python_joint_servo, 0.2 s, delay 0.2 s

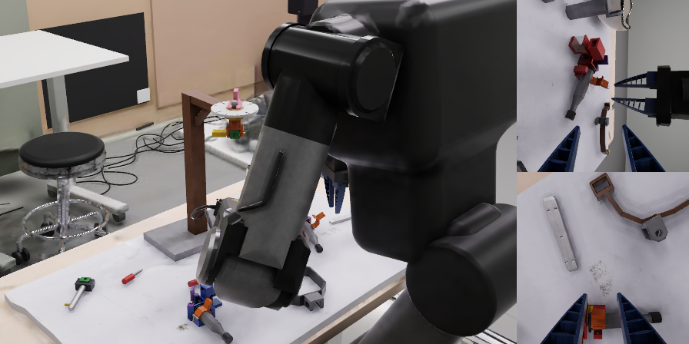R joints -29 -50 33 -99 -51 90 65, 335 -257 68, -1 -1 -100, -89 46 0, 30. L joints -8 25 -38 -95 -91 -29 -96, 308 -70 104, 35 -86 -36, 4 -37 93, 39. Camera -554 884 768, 65 -65 -40, -71 -70 0
right.servo_j([-0.514, -0.869, 0.570, -1.723, -0.883, 1.565, 1.130])
right.gripper.move(0.030)
left.servo_j([-0.133, 0.441, -0.670, -1.656, -1.596, -0.510, -1.677])
left.gripper.move(0.039)

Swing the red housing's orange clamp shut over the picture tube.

right.servo_j([-0.523, -0.886, 0.591, -1.713, -0.899, 1.541, 1.167])
right.gripper.move(0.029)
left.gripper.move(0.038)
